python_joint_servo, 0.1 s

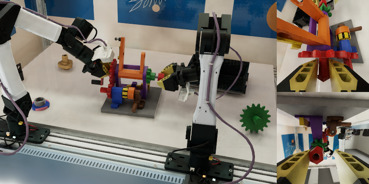R joints 4 110 65 -45 -74 88, 306 -115 116, -9 96 -28, -99 -10 -3, 55. L joints -24 83 48 -14 28 61, 301 86 121, 34 -65 -68, -92 -7 -39, 22. Camera -816 -344 756, 82 23 -52, 27 -96 0
right.servo_j([0.075, 1.918, 1.132, -0.791, -1.288, 1.531])
right.gripper.move(0.055)
left.servo_j([-0.422, 1.448, 0.830, -0.250, 0.483, 1.069])
left.gripper.move(0.022)

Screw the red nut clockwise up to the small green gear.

right.servo_j([0.074, 1.803, 0.991, -0.421, -1.274, 1.553])
right.gripper.move(0.056)
left.gripper.move(0.000)
